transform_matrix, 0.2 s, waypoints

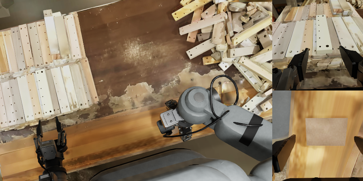R 186 -143 36, -3 8 -100, 99 17 -1, 91. L 296 250 87, 91 -1 -42, -2 -100 -1, 50. Camera 136 4 1257, 15 -4 -99, -26 -96 0
right matrix: -0.164 0.986 -0.028 0.186 0.983 0.166 0.079 -0.143 0.082 -0.014 -0.997 0.036; gripper: 0.091
left matrix: 0.419 -0.015 0.908 0.296 -0.013 -1.000 -0.011 0.250 0.908 -0.008 -0.420 0.087; gripper: 0.050

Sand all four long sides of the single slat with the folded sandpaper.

right matrix: -0.167 0.986 -0.015 0.192 0.983 0.168 0.080 -0.145 0.081 -0.001 -0.997 0.074; gripper: 0.092
left matrix: 0.426 -0.018 0.905 0.265 -0.008 -1.000 -0.016 0.248 0.905 -0.001 -0.426 0.115
